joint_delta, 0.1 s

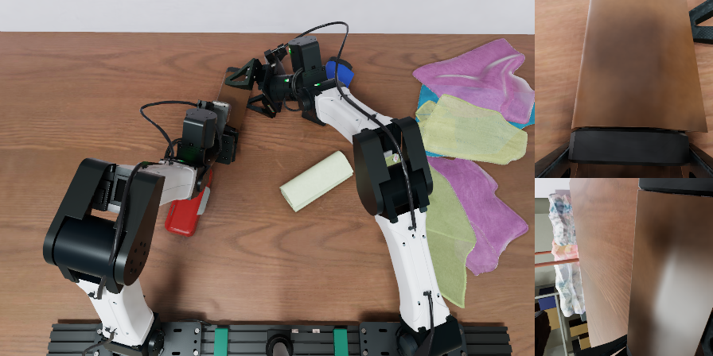R joints 21 151 114 -2 -52 57, 537 88 67, 18 90 -39, -5 -39 -92, 91. L joints -15 115 50 21 -1 -1, 450 137 23, 71 -16 -69, -23 -97 0, 64. Camera 60 33 796, 34 -1 -94, 0 -100 1

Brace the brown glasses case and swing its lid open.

R495499504534443494500 L501500498497501504494
